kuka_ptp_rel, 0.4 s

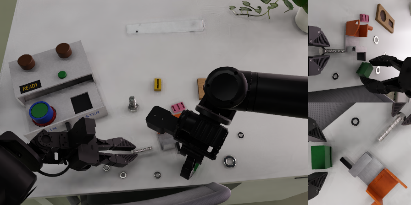R joints -82 -31 97 -98 -139 71 -57, 337 -91 33, -4 -6 -100, 81 -58 0, 63. L joints -15 57 -33 -116 25 29 -48, 375 84 45, 12 -76 -64, -99 -16 0, 18. Camera 147 37 767, 47 -4 -88, -8 -100 0

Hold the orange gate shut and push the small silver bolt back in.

R: PTP_REL {A1 -3.39, A2 -0.21, A3 0.74, A4 -1.02, A5 -5.21, A6 0.05, A7 -2.29}
R: GRIP(64.1)
L: GRIP(0.0)
